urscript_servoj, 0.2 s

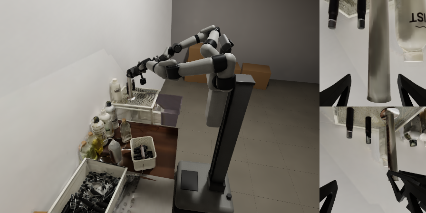R joints -42 104 -43 -130 -90 -14 -2, 462 -305 386, 78 22 -58, -26 97 1, 89. L joints -78 -2 -72 -62 -84 -22 -25, 597 -192 369, 70 -43 -58, 52 86 -1, 61. Camera 194 1086 982, 12 -82 -56, -99 -14 0
servoj([-0.7362, 1.8104, -0.7581, -2.2626, -1.5625, -0.2522, -0.0346]) # right
rq_move(4) # right
servoj([-1.3655, -0.0292, -1.2518, -1.0904, -1.4711, -0.3818, -0.4364]) # left
rq_move(81) # left

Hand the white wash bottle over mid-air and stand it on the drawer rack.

rq_move(1) # right
servoj([-1.4254, 0.1024, -1.2864, -1.2860, -1.3844, -0.3517, -0.5265]) # left
rq_move(80) # left
